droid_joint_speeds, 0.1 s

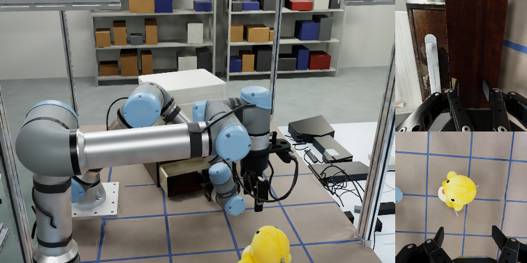R joints 93 -85 83 -90 -91 -2, 535 -220 344, 1 -2 -100, 7 -100 2, 87. L joints -101 -131 -94 -114 151 -73, 483 378 71, -25 95 -18, 5 -17 -98, 50. Camera 256 -1149 988, 12 90 -41, 99 -13 0

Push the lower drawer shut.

[0.00, 0.00, 0.00, 0.00, 0.00, 0.00, 0.00, -0.01, -0.02, 0.04, -0.03, -0.01, -0.01, 0.44]
